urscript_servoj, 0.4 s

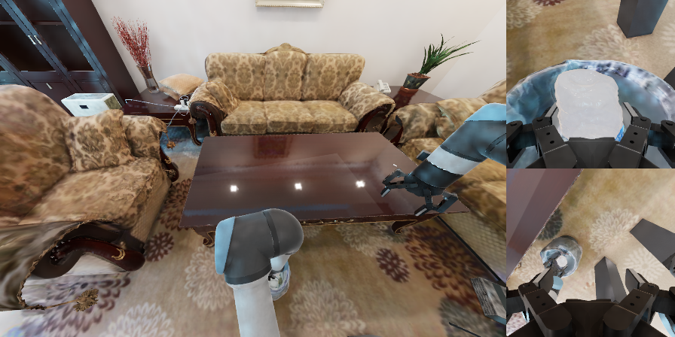R joints -185 -95 93 -80 -82 44, 434 -85 865, -13 14 -98, -76 -65 0, 85. L joints -168 -28 120 -157 -129 -234, 371 268 277, -19 -68 -70, -96 26 1, 69. Camera 208 405 1285, 69 -4 -72, -5 -100 1
servoj([-3.2354, -1.6571, 1.6213, -1.3956, -1.4368, 0.7687]) # right
rq_move(1) # right
servoj([-2.9363, -0.4924, 2.0870, -2.7325, -2.2562, -4.0911]) # left
rq_move(48) # left

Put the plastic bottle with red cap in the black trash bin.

servoj([-2.9378, -0.4466, 2.0641, -2.7569, -2.2569, -4.0927]) # left
rq_move(0) # left
